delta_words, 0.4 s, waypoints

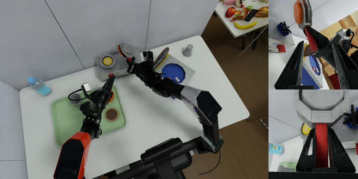R -23 719 428, -58 31 76, 70 66 26, 16. L -104 690 317, 40 -9 91, 43 -86 -27, 42. Camera 903, 0 93 36, 100 0 0

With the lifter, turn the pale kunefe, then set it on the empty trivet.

R left 18 up 45 near 14 tipnear 4 cw 2 tipleft 30 close 16 L right 31 up 30 away 2 tipnear 9 ccw 2 tipright 18 close 1
